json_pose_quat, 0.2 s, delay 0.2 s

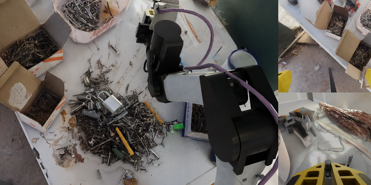R 502 -49 66, 93 25 -26, 26 -97 -1, 6. L 275 356 328, 51 2 -86, 2 -100 -1, 94. Camera -3 -7 718, 39 -9 -92, 27 -94 21
{"right": {"position": [0.502, -0.049, 0.066], "rotation": [0.082, -0.788, -0.102, -0.601], "gripper": 0.006}, "left": {"position": [0.275, 0.356, 0.328], "rotation": [0.006, -0.964, -0.008, -0.265], "gripper": 0.094}}

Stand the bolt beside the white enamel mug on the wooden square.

{"right": {"position": [0.530, -0.042, 0.042], "rotation": [0.081, -0.789, -0.108, -0.599], "gripper": 0.001}}
